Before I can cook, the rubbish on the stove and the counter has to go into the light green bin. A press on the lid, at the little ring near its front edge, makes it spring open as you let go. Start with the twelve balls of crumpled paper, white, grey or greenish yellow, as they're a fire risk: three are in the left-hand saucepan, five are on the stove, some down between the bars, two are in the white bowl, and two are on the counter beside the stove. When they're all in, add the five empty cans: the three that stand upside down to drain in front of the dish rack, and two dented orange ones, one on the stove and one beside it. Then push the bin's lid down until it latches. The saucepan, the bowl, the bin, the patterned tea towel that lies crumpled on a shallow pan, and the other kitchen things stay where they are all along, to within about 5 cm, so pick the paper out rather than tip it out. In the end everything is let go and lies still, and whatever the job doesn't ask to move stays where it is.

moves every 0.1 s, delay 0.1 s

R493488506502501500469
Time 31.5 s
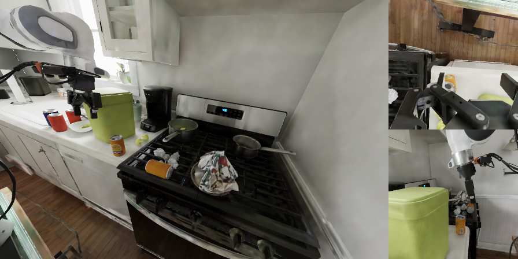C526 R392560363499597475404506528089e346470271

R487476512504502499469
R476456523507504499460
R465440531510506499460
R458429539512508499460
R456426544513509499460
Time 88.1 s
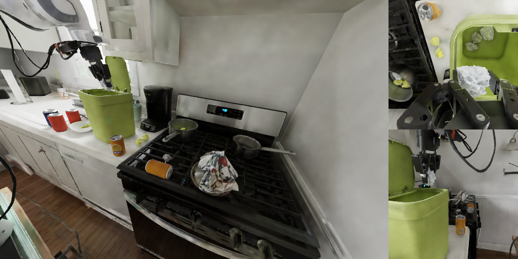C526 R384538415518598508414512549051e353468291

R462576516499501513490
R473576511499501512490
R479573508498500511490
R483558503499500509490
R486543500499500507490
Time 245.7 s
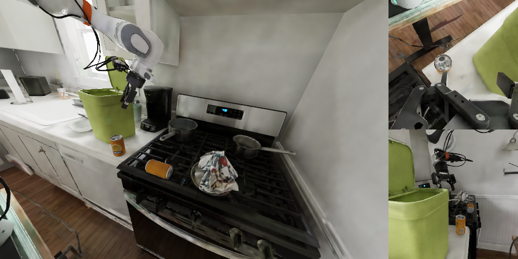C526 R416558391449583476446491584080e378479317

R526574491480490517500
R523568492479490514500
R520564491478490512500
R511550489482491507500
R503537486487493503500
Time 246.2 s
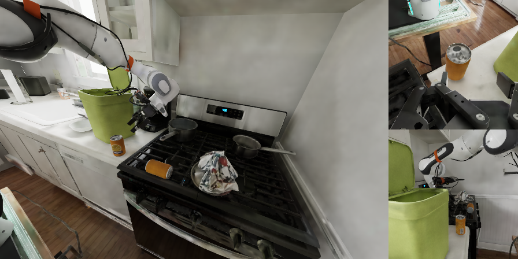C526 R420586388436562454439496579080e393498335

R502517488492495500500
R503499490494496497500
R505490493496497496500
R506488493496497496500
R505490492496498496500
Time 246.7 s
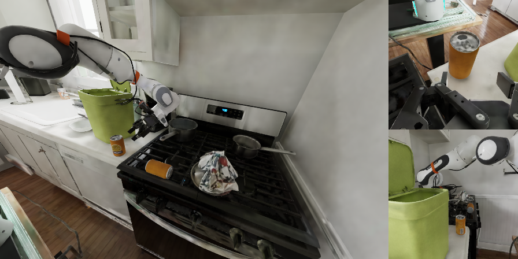C526 R420592387435558450437497578080e397505340

R504492491496498496500
R503494493496498497500
R501495495497499497500
R500497498
hold
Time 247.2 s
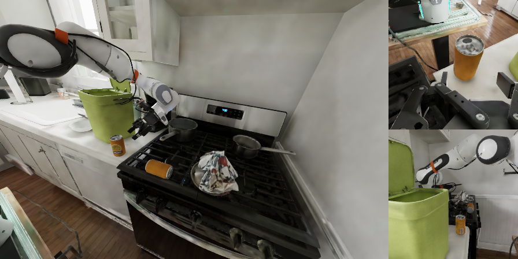C526 R421590385439558447435501576080e396505340

hold
hold
hold
hold
hold
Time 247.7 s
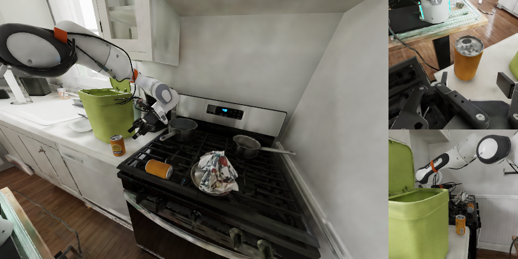C526 R421590385439558447435502576080e396504340

hold
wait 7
R490508493
R480516486
R474522481501501500500
R471523478
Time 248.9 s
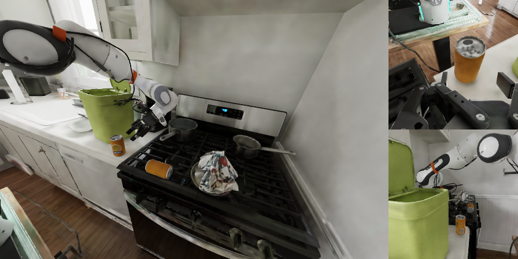C526 R418594382438557446435503576080e394502339

R473521479
R475518481502502500500
R479514484503502500500
R481512487503502500500
R485509492503502500500
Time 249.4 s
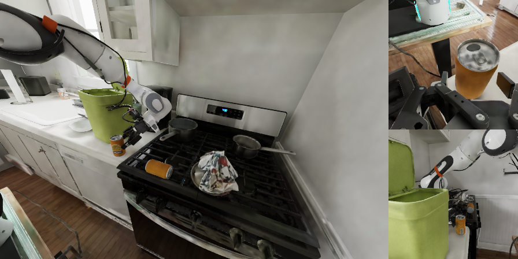C526 R410601375438557445436504577080e391497336

R487507495503501500500
R491505500503501500500
R494503503503501500500
R496502505503501500460
R498501505503501500460
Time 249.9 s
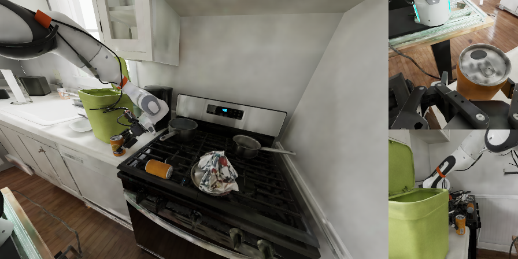C526 R407603372438557445436504577077e390494335

R498501506503502500460
R498500505503501500460
R499500503502501500460
R500500501501500501460
R500500500501500501460
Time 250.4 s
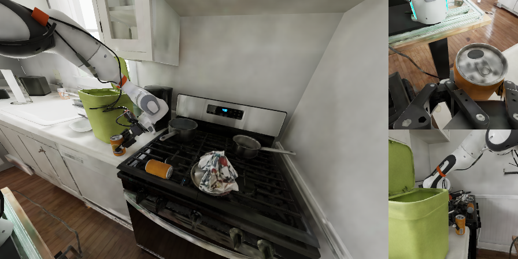C526 R406603373438558448437502578059e389494334

hold
hold
hold
hold
hold
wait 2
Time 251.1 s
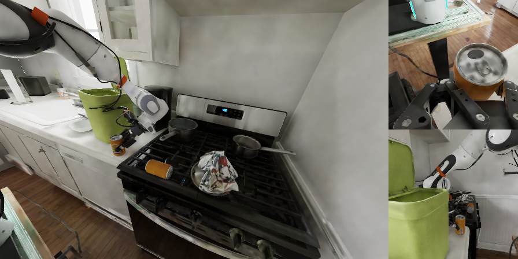C526 R406603373438558448437501577059e389493334

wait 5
R504486505500500499490
R509472510501501498490
R510448517504502494490
R509427521506504490490
R504412523508507486490
R498404523509509483490
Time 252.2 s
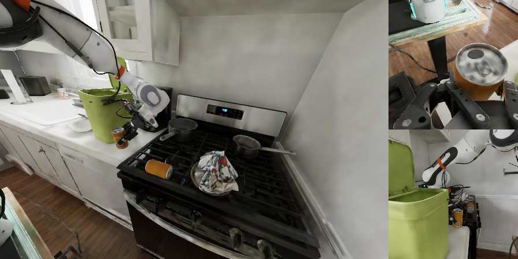C526 R410588379441566454439500579059e385487328

R493403521509509481490
R488406520510509481490
R484412519510510481490
R482417519510510481490
R479424522510510481490
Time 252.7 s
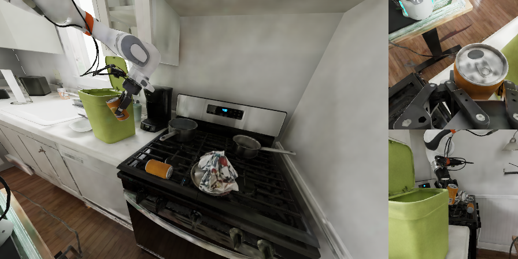C526 R408552387455585472447499585059e372475312

R477429526510510481490
R471439532510510480490
R467447537510509480490
R462464540509509481490
R460478541508508481490
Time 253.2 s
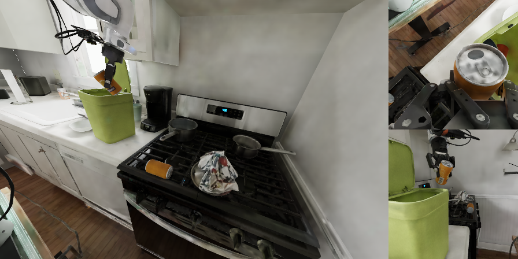C526 R395527399473596492455495589059e361470299

R459500542507508482490
R459516542507508483490
R463537540506508485490
R468550538505507486490
R476563532502506488490
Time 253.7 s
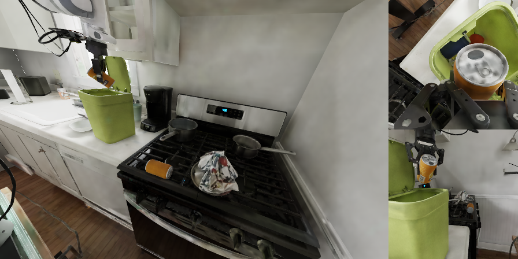C526 R378531416490599505461492592059e356469297

R481570528500504490490
R487572522498502493490
R491570518496501495490
R496557513497501496490
R498543510498501497490
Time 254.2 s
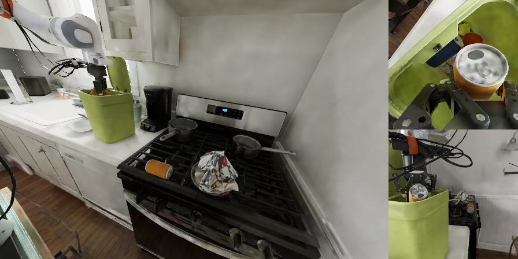C526 R372557423496600504462495592059e356470302

R500525507499501497515
R500511505499501497515
R500503505499501496515
R500500505499501496508
R500500505499501496500
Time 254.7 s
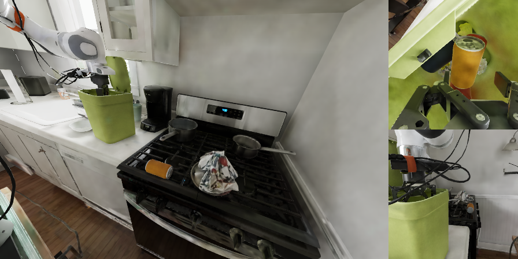C526 R372563423496600503462496593074e357470305

R499500505500501497500
R499500505
R500500505
R501501504
R501501503
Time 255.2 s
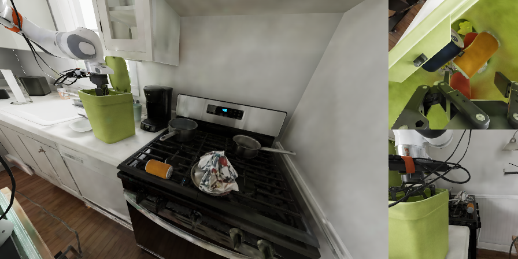C526 R372563424499600503463497593074e357470305

R501501503
R500500502
hold
hold
hold
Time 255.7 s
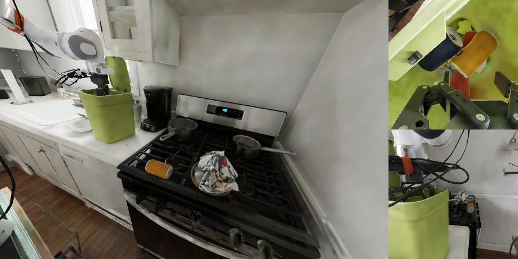C526 R372563425499600503463497593074e357471306

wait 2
R502484497
R503469496500501499500
R511449487500504498500
R518434477500506497500
R530433465500509497500
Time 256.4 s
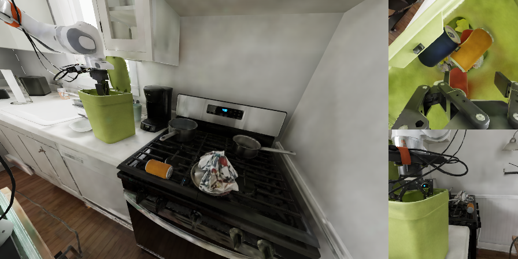C526 R373553425500600504465496594074e357470303

R538438456500511497500
R547456449499512499500
R553472445498513500500
R558491442498513502500
R560506441499512502500
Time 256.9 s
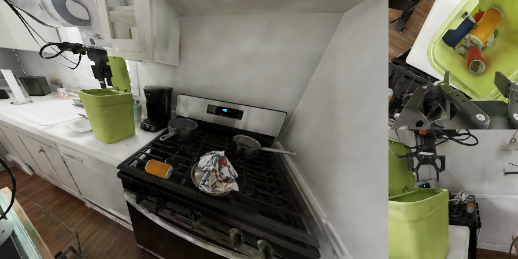C526 R392534410503600504481497598074e355468293

R560518439499510503505
R559524437499509503505
R559529438500508502508
R560533439501508502500
R560535439501508502508
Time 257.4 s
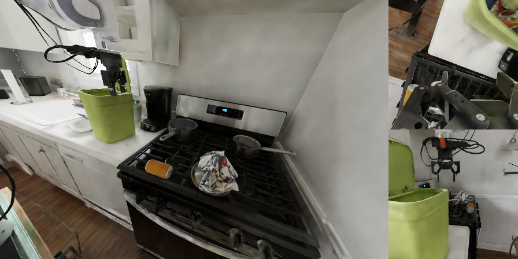C526 R417542390501600501499499600083e355468286

R560537439501508502500
R560537440501508502500
R559537442502508502500
R560539444501508502500
R560540446501508502500
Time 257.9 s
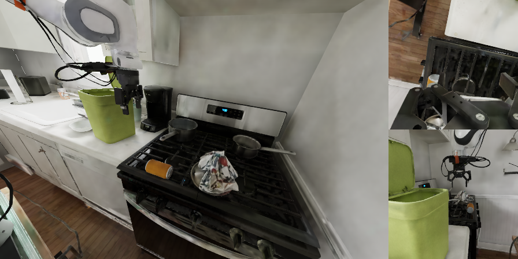C526 R442554368498600501515499599087e358468285

R561543447500508502500
R561545449500507502500
R559549452500507502500
R556551455500507502500
R542552469501505502500
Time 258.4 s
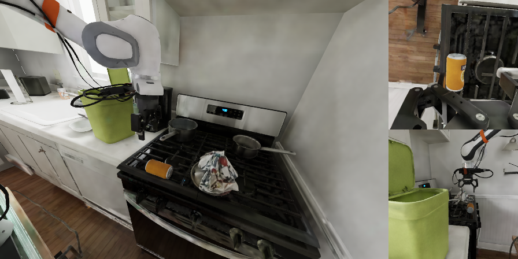C526 R466571347497600499528501596087e367469290

R529551482502503502500
R515535495503500502500
R506520501503499502500
R501507503504498502500
R500499503504498501500
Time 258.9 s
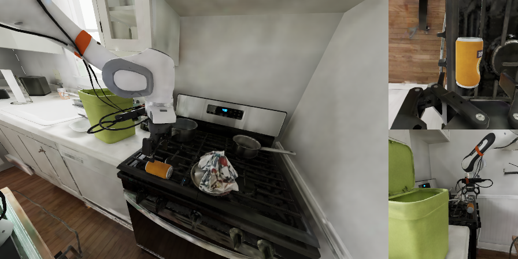C526 R473584342496600497532504595087e374471297

R499497502505498501500
R499498502504498501500
R499499500504499501500
hold
R499499499
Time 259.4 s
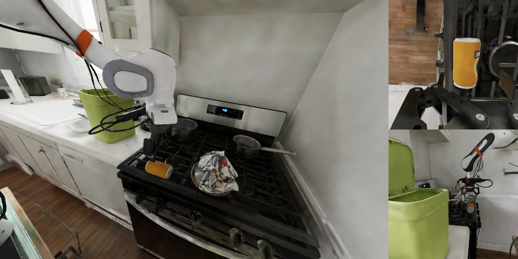C526 R473584343496600501530501595087e375471297

R498499499
R497499500
R497500500
R497500500
R497501500
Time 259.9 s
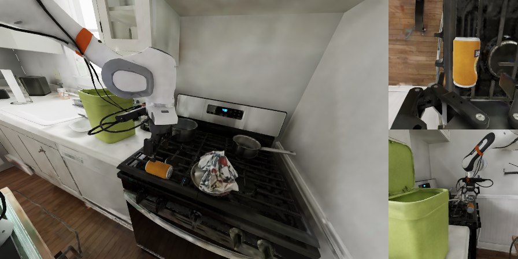C526 R474583342496600502530500595087e374471296

R497501500
R497501500
R498501500
hold
hold
hold
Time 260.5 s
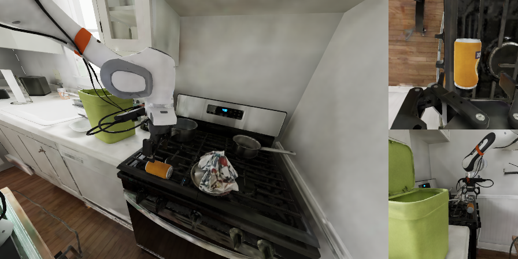C526 R473583342495600502530500595087e374471296

hold
R500514501
R499528502
R499538502499500499500
R500543502
R501541502
R502537502
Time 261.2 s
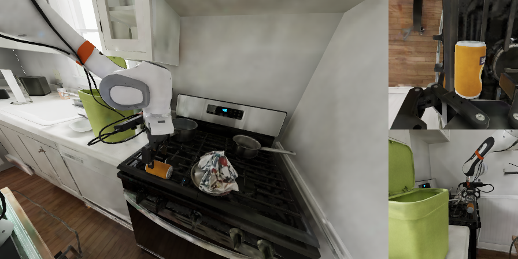C526 R471594342497600502531499595087e376472298

R503531502
R504526502
R504521502
R504517503
R503512503
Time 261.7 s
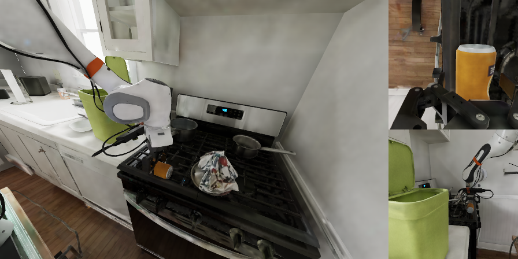C526 R471602342497600501531500595087e379474302

R503509502
R503506502499499500460
R503505502499499500460
R503505502499499500460
R503505502499499500460
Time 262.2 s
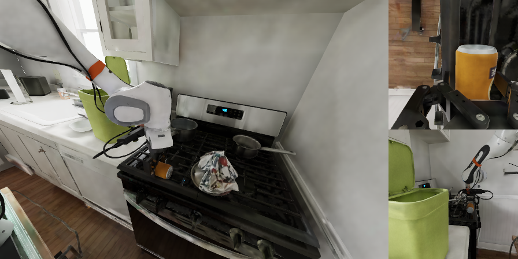C526 R471603342497600501531500595065e380474302

R503505501499499500460
R502505499499499501460
R502505499499499501460
R502505499499499501460
R502505499
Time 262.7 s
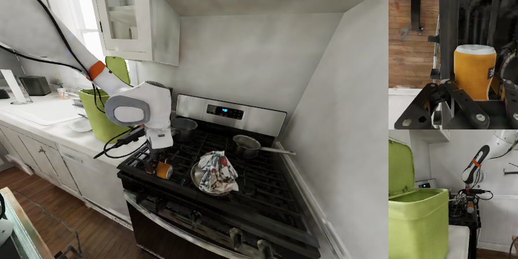C526 R472603343498600502531499595058e379474302

R502505499
R502505499
R502504499
R502504499
R502505499
R502504499
R502504499
R502504499
R502504499
R502504499
R502504499
R500489500
R497474501
R485456506501498500490
R472439510502496499490
R458430516502495498490
R447427521502496498490
R439430526501496498490
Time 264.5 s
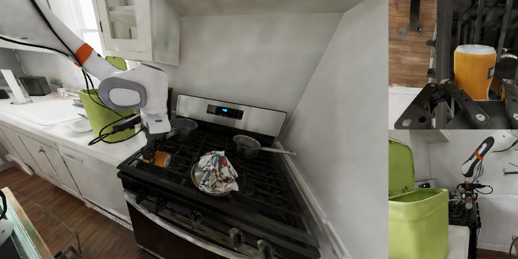C526 R465587350498600505524496597058e371471295

R436434528500496497490
R437437530499497497490
R438439530499497497490
R440440530499497497490
R442441530499497496490
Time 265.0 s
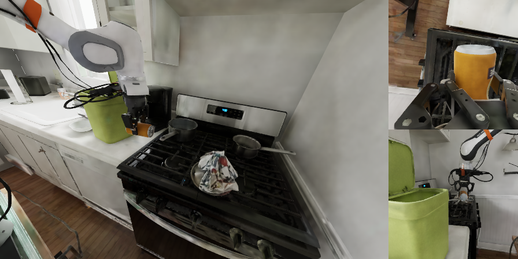C526 R442565367499600508515492599058e357468283

R445439531499497496490
R446438532499497496490
R447438534499497497490
R448439536499497497490
R448443539499497497490
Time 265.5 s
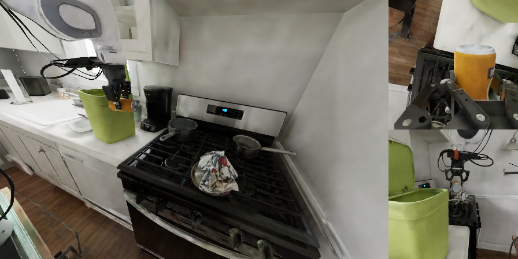C526 R420544383502600510505490599058e350469278

R447447541500497498490
R445458542500498498490
R445467543499498498490
R445481546499498497490
R444491549498498497490
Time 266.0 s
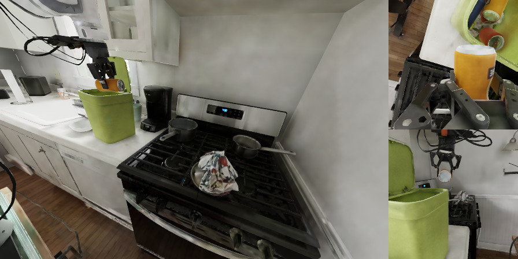C526 R397530400506599512495488599058e349469280

R449505550498499497490
R454514551498500497490
R469523546497499497490
R480530539496498498490
R494541528494492500490
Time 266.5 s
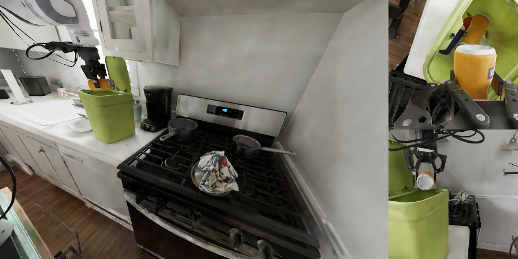C526 R376537417505599510488490599058e352469291

R503550519492487501490
R509554510492484501490
R512556504493484501490
R511545500495489500490
R510534497497493499490
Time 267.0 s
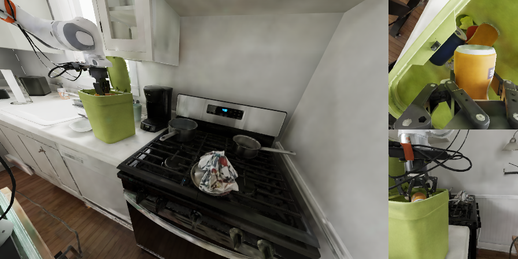C526 R376559421500600501471499596058e356470303

R508517497499497498515
R508504497500499497515
R508496496501499497515
R508494496501500497508
R508494496501500497500
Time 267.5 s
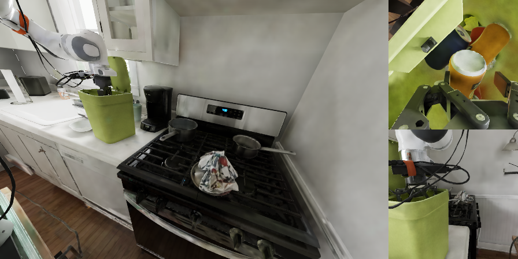C526 R376565422499600500468500595073e358471306

R508494496501500497500
R507495495
R505496496
R502498496
R500499498
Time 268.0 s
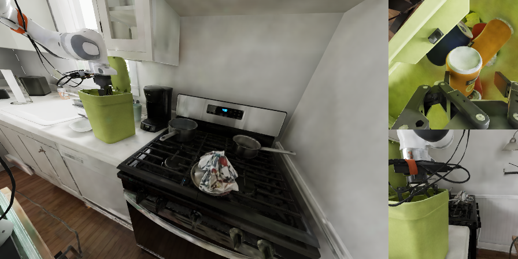C526 R378563421501600501468500595073e358470305

hold
hold
hold
hold
hold
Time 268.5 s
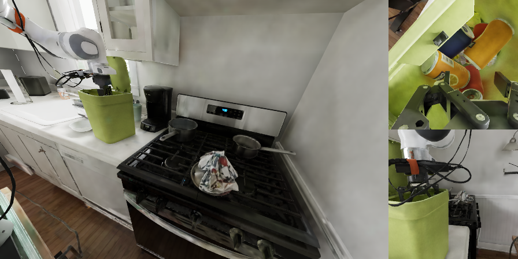C526 R378563421501600501468500595073e357470304

hold
R499486502
R497472502501499501500
R498451502505496502500
R499436499508493504500
R507427492511489507500
